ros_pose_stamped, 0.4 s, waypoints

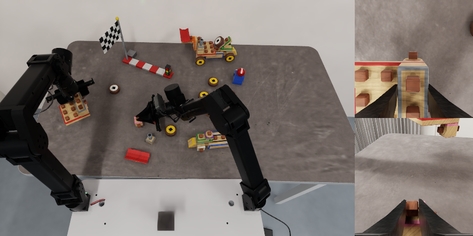R 328 120 60, -18 95 -27, 98 18 -2, 13. L 362 352 147, 23 12 -97, 49 -87 0, 31. Camera -142 -32 836, 52 -1 -86, 0 -100 1
right_pose: {position: {x: 0.3279, y: 0.1195, z: 0.0596}, orientation: {x: -0.514, y: -0.610, z: -0.381, w: 0.468}}
right_gripper: {position: 0.0133}
left_pose: {position: {x: 0.3617, y: 0.3523, z: 0.1467}, orientation: {x: -0.958, y: -0.254, z: -0.127, w: 0.031}}
left_gripper: {position: 0.0311}

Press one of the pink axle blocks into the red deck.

right_pose: {position: {x: 0.3214, y: 0.1132, z: 0.0504}, orientation: {x: -0.506, y: -0.614, z: -0.385, w: 0.468}}
right_gripper: {position: 0.0000}
left_pose: {position: {x: 0.3616, y: 0.3523, z: 0.1468}, orientation: {x: -0.958, y: -0.254, z: -0.127, w: 0.031}}
left_gripper: {position: 0.0000}
